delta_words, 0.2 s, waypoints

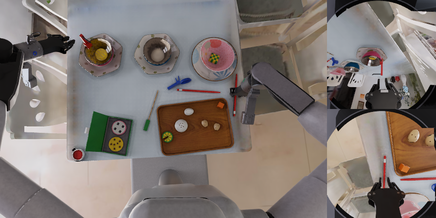R 313 993 216, -1 100 0, -99 -1 11, 21. L -355 836 390, 44 71 55, -80 3 60, 20. Camera 1012, 0 99 15, 100 0 0

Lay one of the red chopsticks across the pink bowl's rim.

R left 1 down 10 near 1 tipaway 0 close 14 L right 1 up 1 away 1 tipright 1 open 1
